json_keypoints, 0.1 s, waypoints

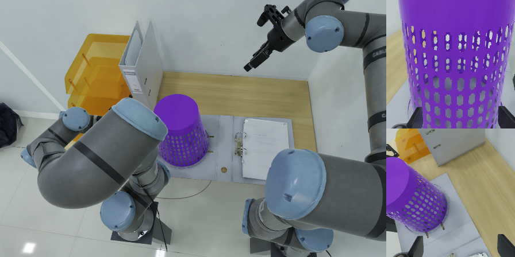R 505 -100 392, 4 55 -84, 89 -40 -22, 88. L 330 285 162, 20 -84 -50, -97 -23 0, 87. Camera -112 5 992, 49 10 -87, 10 -99 -5
{"right": {"points": [499.9, -166.1, 492.6, 456.8, -78.8, 404.2, 552.3, -122.2, 380.3]}, "left": {"points": [306.4, 386.2, 221.9, 278.3, 272.7, 161.9, 382.5, 297.3, 162.0]}}

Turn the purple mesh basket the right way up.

{"right": {"points": [493.1, -134.1, 396.9, 436.3, -46.8, 316.6, 539.0, -68.3, 292.7]}, "left": {"points": [306.9, 386.0, 222.1, 278.2, 272.5, 162.4, 382.4, 297.1, 161.6]}}
